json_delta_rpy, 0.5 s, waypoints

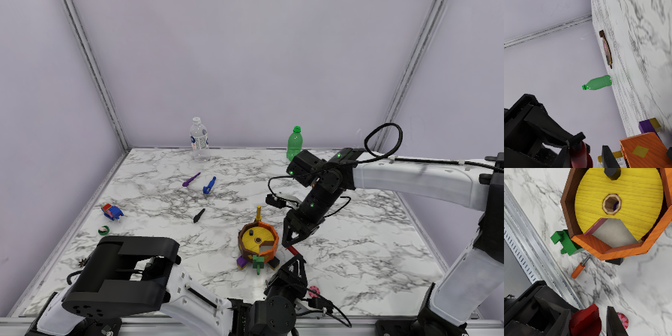R 174 -96 134, -22 45 -86, 67 -57 -47, 24. L 131 -113 108, 88 -46 -6, 8 27 -96, 28. Camera -174 1 659, 77 -1 -64, 0 -100 1

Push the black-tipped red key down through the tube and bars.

{"right": {"position": {"x": -2.7, "y": 0.2, "z": 0.3}, "rotation": {"roll": 0.3, "pitch": 0.7, "yaw": 0.3}, "grip": 0.15}, "left": {"position": {"x": 7.1, "y": -5.4, "z": 6.6}, "rotation": {"roll": -0.7, "pitch": 0.0, "yaw": 0.6}}}
